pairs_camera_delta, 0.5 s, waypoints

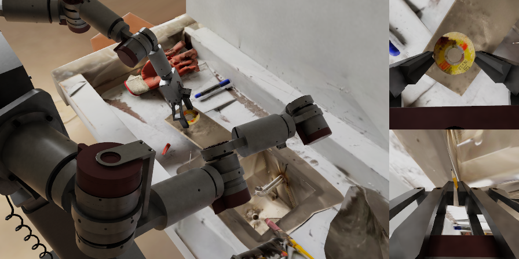R 244 46 1195, -4 31 95, -94 30 -14, 7. L -21 -42 1265, 33 65 69, -15 76 -64, 76. Camera 957, 0 -65 -76

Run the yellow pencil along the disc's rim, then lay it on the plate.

R: position x=+5 y=+2 z=-4 rotation rx=+0.0 ry=+0.2 rz=-0.1 grip=-6 | L: position x=+0 y=+0 z=+0 grip=-7
